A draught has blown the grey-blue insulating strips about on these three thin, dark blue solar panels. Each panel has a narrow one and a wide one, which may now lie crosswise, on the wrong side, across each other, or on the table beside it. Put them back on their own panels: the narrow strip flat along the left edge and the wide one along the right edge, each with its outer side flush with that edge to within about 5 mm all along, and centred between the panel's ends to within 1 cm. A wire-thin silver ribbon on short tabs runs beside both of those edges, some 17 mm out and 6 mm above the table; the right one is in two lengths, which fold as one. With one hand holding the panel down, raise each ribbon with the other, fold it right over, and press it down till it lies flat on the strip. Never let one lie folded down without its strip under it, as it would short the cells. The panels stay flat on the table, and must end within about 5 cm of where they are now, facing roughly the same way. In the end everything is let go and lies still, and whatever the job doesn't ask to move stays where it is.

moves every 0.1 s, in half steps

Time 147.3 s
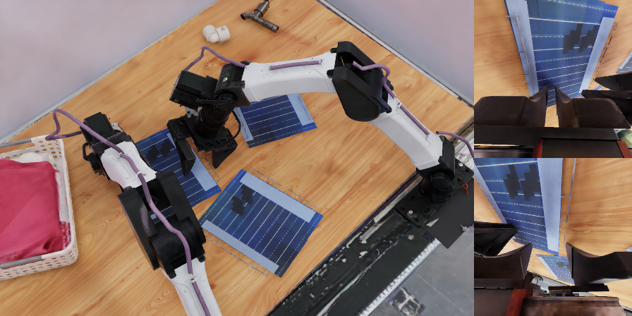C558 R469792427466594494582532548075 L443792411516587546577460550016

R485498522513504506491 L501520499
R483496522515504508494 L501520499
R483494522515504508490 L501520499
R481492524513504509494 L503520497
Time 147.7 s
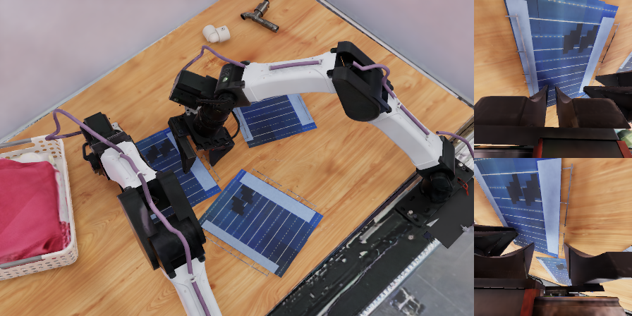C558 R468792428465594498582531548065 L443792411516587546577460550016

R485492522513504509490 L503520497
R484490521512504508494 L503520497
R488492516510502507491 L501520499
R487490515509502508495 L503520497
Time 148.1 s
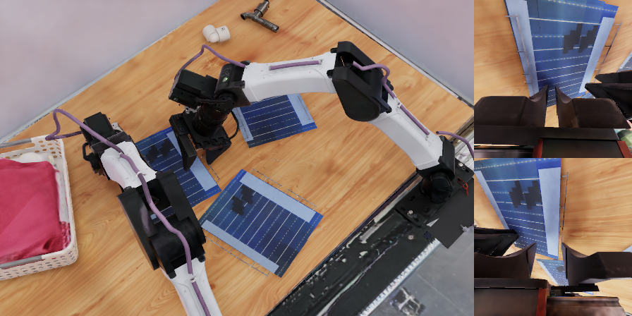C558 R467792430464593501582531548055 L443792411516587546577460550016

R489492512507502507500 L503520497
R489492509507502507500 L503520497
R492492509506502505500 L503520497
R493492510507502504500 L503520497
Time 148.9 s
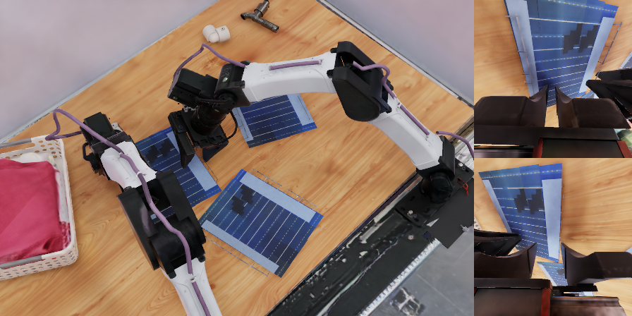C558 R466791432462592504582531548054 L443792411516587546577460550016

R503496500 L503520497
R503496500 L503520497
R501496499 L503520497
R501496499 L503520497
R503496497 L503520497
R501496499 L503520497
R503496500 L503520497
R500494500 L501520499
R501494499 L503520497
R500488497500498503500 L503520497
R499482499 L503520497
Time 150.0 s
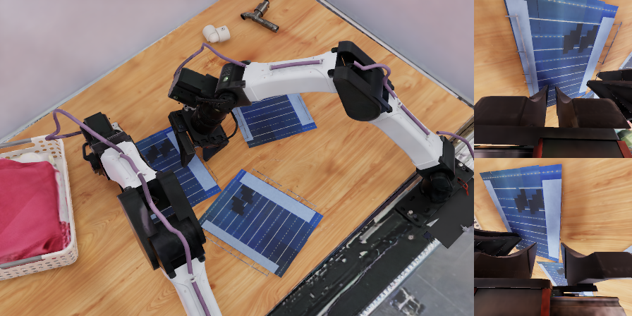C558 R466791432462592505582531548054 L443792411516587546577460550016

R500486500 L503520497
R499494499 L503520497
R500504500 L503520497
R501510499 L503520497
R501510499 L503520497
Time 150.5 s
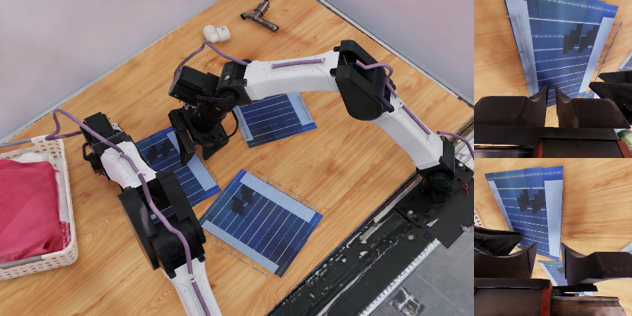C558 R466790432461592505582532548054 L443792411516587546577460550016

R501510499 L503520497
R499504499 L503520497
R497502500 L503520497
R496502499 L503520497
R496502499 L503520497
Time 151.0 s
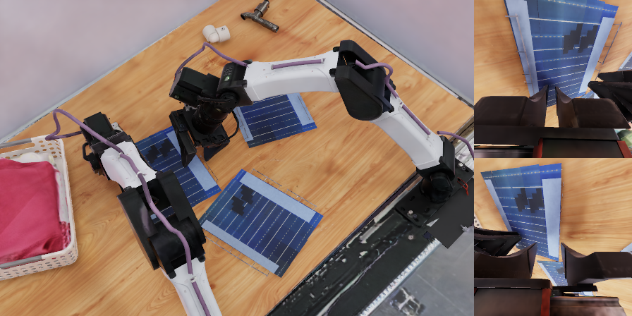C558 R466790432462592505582532548054 L443792411516587546577460550016

L503520497
L503520497
L503520497
L503520497
L503520497
L501520499
L503520497
R500504500 L503520497
R500506500 L501520496
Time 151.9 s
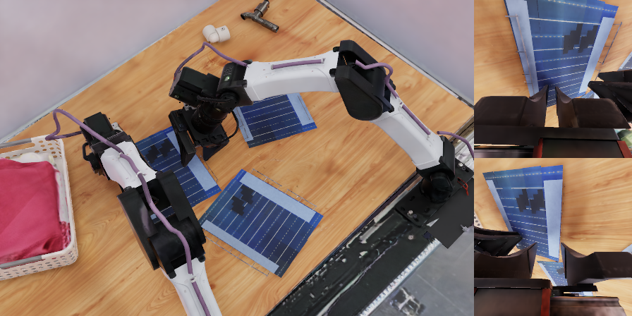C558 R466790432461592505581532549054 L443792411516587546577460550016

R501510499500500497492 L503520497
R501512499498500496492 L503520497
R501516499498500496488 L503520497
R503520500498502496493 L503520497
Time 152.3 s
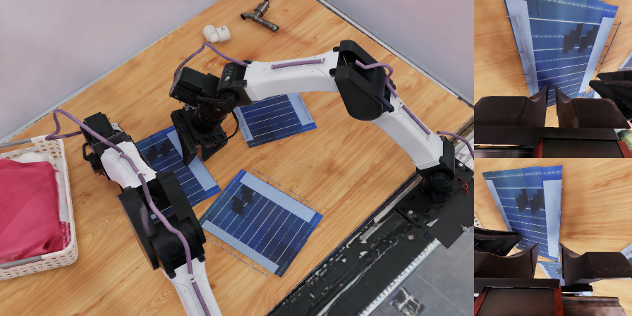C558 R466790432461592505581532549043 L443792411516587546577460550016

R501524499497502494490 L503520497
R501528499497502494494 L501520499
R501532499498502493490 L501520496
R503536497498502493493 L501520496
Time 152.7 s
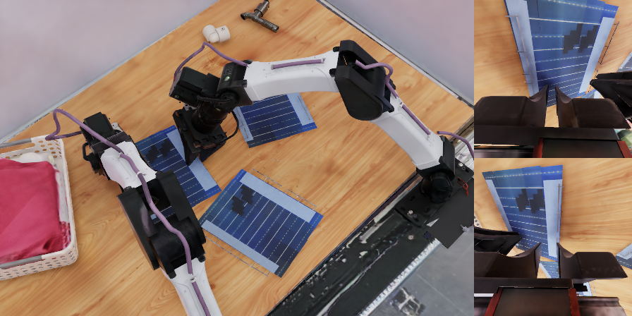C558 R466790432461592505581532549032 L443792411516587546577460550016

R501540499498502493489 L503520497
R503542500497502492493 L503520497
R503546500497502492490 L503520497
R504548498497502492494 L501520496
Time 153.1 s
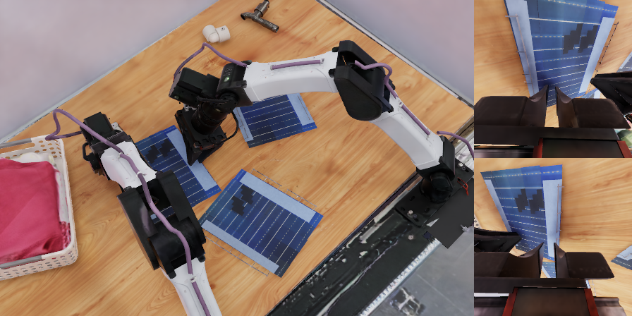C558 R466791432461592505581532549021 L443792411516587546577460550016

R503546497497502492493 L501520499
R501546499497502492500 L503520497
R503544497497502492500 L503520497
R501540499498502493500 L503520497
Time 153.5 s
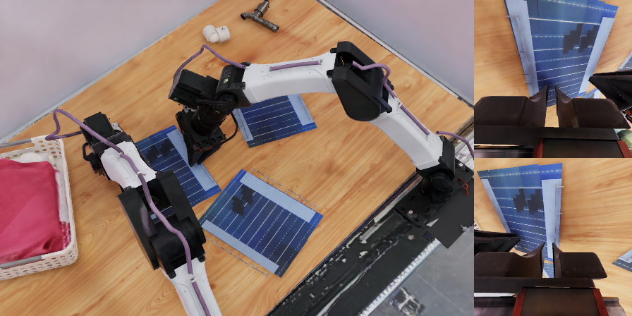C558 R466792432462592504581531549016 L443792411516587546577460550016

R501536499498502493500 L503520497
R503534500498502493500 L501520496
R489494503500502500500 L496484507501500501500
R476450505500502508500 L492448517509500505500
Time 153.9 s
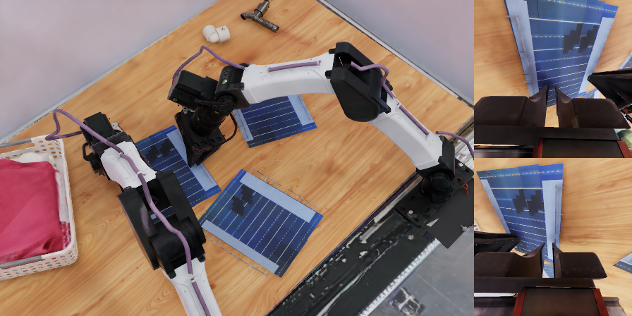C558 R465793432461592504581532549016 L443792411516587546577460550016

R478416504502502513500 L491416519516500509500
R485388502502502518500 L490386520520500513500
R497386500504502517500 L491372519525500514500
R503378500504502520500 L491356519526500516500
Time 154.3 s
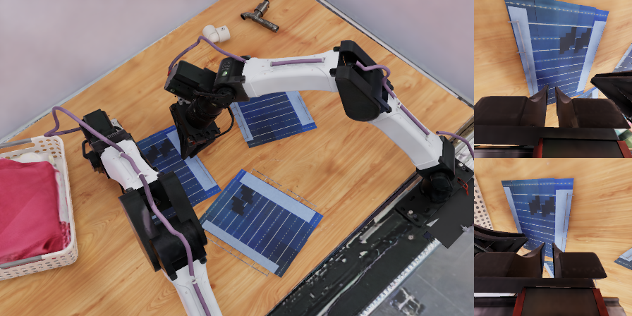C558 R462784432456590505579536549016 L443788412514586549578460548016

R511382494504500517500 L510354504523496513512
R521396486502498513500 L530362484517492508512
R533416479502494507500 L549372466510488504508
R533442479 L548398459506488500500
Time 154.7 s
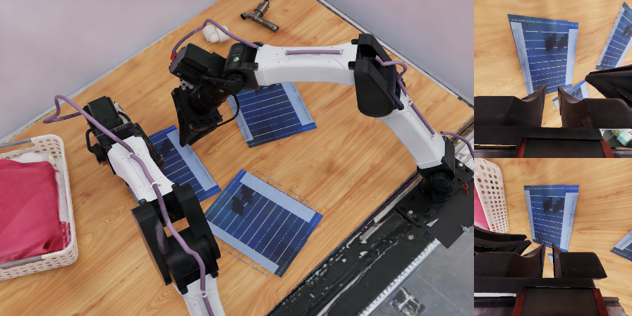C558 R462772432450586507577541550016 L447773412509582556579459546027

R543450471500492497500 L554430449501486499512
R545450465500490497500 L561456442498482496512
R549448464500488497500 L564470439498482496509
R564456453500484497500 L564462447504482498513
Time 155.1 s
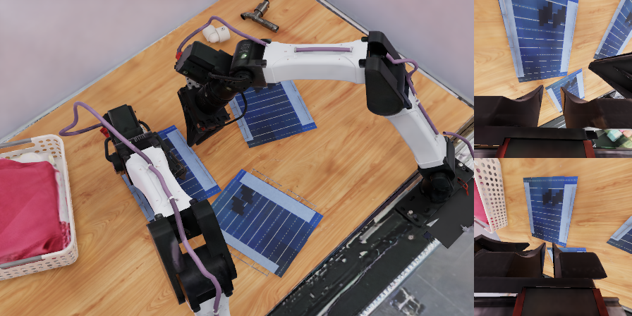C558 R467768429451587505576539552016 L457772402510585552574459553041

R577468443501482499500 L559454456510480501513
R585482439501480499500 L553454459511480502509
R579486437501478501500 L555458461511478502513
R569486439500478506500 L555464461513478501512
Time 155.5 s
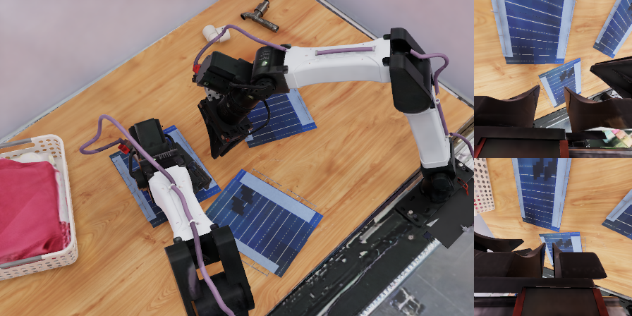C558 R481769421456590501573535558016 L469771394507585552570458558059

R564486445502480507500 L555470461510478501509
R565490443502478507500 L555472461511478499513
R564492442502478507500 L555474463511476499513
R562494443502478507500 L552478464510476498509
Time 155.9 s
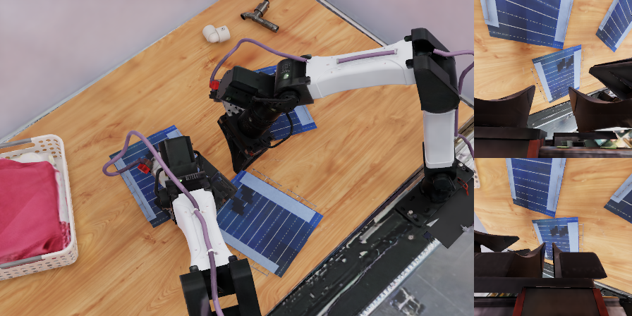C558 R492771413457590497568534564016 L480772385505585552565457563076

R564500445500480506500 L552482461508476500513
R564506445500480506500 L551484462508476500512
R565510446500480506500 L552490461508476500509
R561522448500480506500 L548498462510474498500
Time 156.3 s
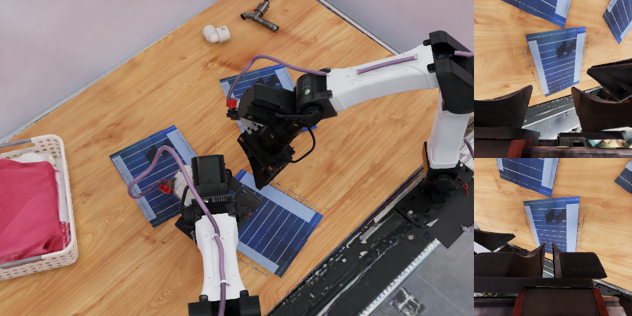C558 R503775405459591493563533570016 L491774377503585552560457567088

R557530449500480506500 L544508467510474498500
R549534455500480506500 L537512471510474498500
R534522466500484506500 L523504486510478498500
R515520478499490504500 L506504503506480500500
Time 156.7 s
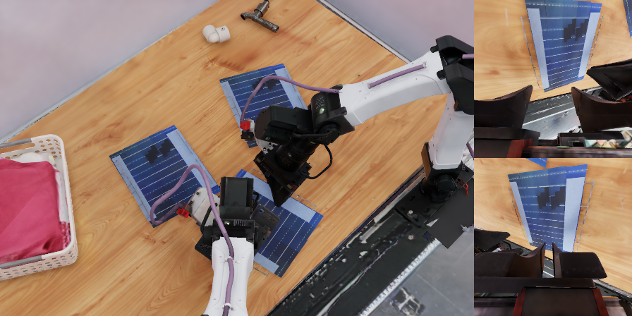C558 R512782399461592490558532575016 L499780370501586551555457572088

R499520489500494503500 L492506515504484501500
R498526493 L489514515500488503500
R503526494500496497500 L492512509500492503500
R507534493500496494500 L490510508500494503500
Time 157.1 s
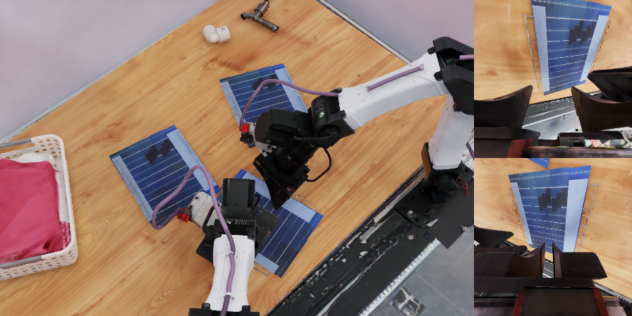C558 R511784399460591490557533575016 L499783371499588548552459575088

R507532493501496493500 L492504509502496504500
R507532493500496494500 L492504509
R508532494500496494500 L493506507502496504500
R510532492500496494500 L492504506502496504500
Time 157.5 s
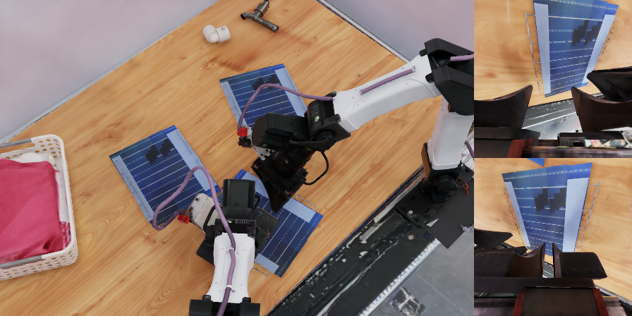C558 R510787399461592490557532576016 L499786371499588547552461576088

R511532494500496494500 L493504507502496504500
R510528492500496494500 L493504507
R511522494500496494500 L493498507
R510516492 L493492507
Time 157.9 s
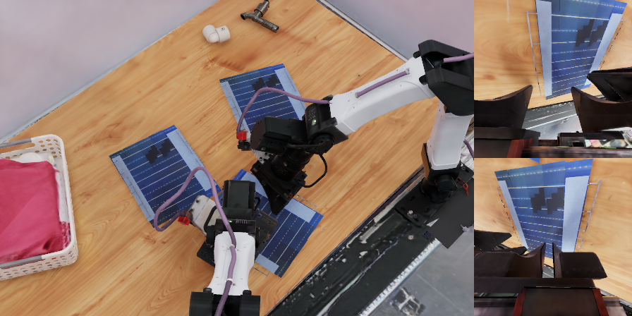C558 R511790399463592490557531576016 L499788371498589545552462577088

R510512492 L493488507
R510510492 L493488507
R510510492 L492488506
R508510494 L495488506
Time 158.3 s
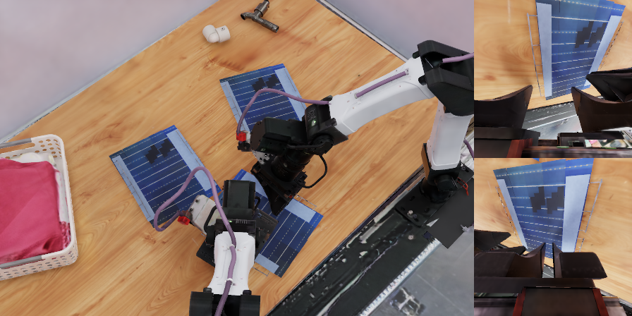C558 R511790398463592490557531576016 L499788371497589546552462577088

R507508495 L496488504
R506506497 L497488506
R503502500 L499490504
L500492503
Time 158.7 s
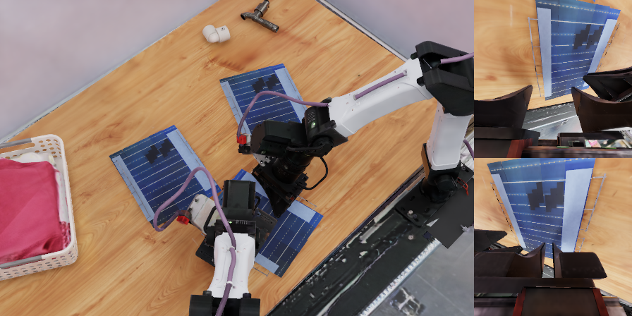C558 R512791398465593489557530577016 L498787371496588547551461577088

L500496503
hold
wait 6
R499506499
R498514496
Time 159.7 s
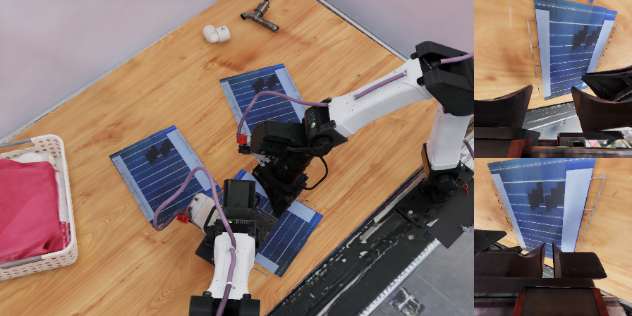C558 R512791398464593489556531577016 L498786372496588548551461576088

R498520496 L501506499
R500524497 L500512497
R500524497 L500518497
R497522497 L500524497
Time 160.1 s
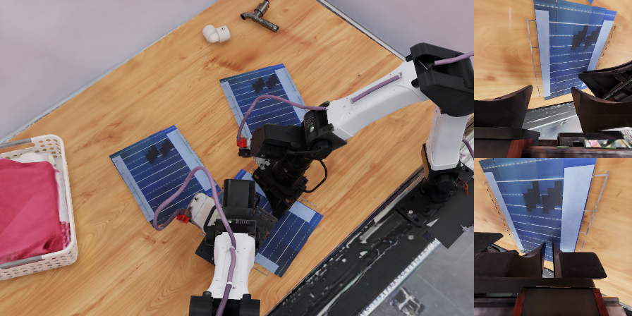C558 R512794398465593489556530577016 L498786372496588548551460576088

R497522497 L500530497
R499528499 L500538494
R501528499 L501538490
R504528498 L501536490
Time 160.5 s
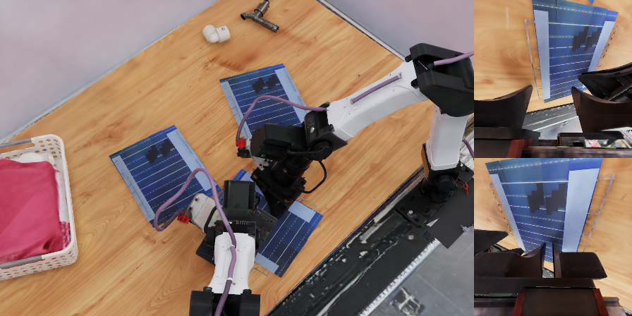C558 R511794397462592488555533577016 L498788373496587549551460576088

R506528500 L500530492496500499489
R507528501 L500528492496500499489
R509528502503502494500 L499530489494500500480
R509528502503502494500 L502528491497500500487
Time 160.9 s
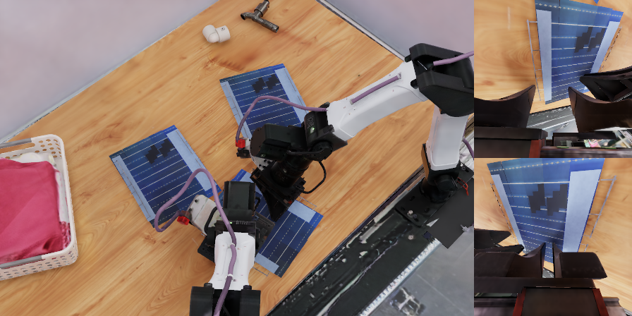C558 R510794397462592488555533577016 L498790372495588547551462577070

R509526502503502494500 L504522493499502499479
R509524502503502494500 L506514500500502497487
R509524502503502494500 L507504501501502496491
R509524502503502494500 L512496508504502493500
